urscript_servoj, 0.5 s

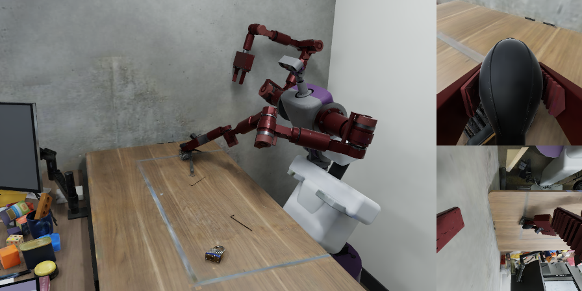R joints 148 78 -83 -109 -7 -90 11, 182 -477 363, 30 3 -95, 0 100 3, 92. L joints -38 113 34 -70 -40 21 -93, 530 -331 51, 49 -70 -52, -82 -57 0, 45. Camera 1063 1614 796, -32 -88 -34, -94 34 0
servoj([2.5764, 1.3683, -1.4501, -1.8938, -0.1296, -1.5718, 0.1891]) # right
rq_move(0) # right
servoj([-0.6681, 1.9658, 0.5950, -1.2244, -0.7038, 0.3736, -1.6314]) # left
rq_move(131) # left

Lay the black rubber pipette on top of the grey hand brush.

servoj([2.5830, 1.3680, -1.4510, -1.9008, -0.1289, -1.5724, 0.1881]) # right
servoj([-0.6690, 1.9658, 0.5958, -1.2243, -0.7037, 0.3738, -1.6389]) # left
rq_move(46) # left
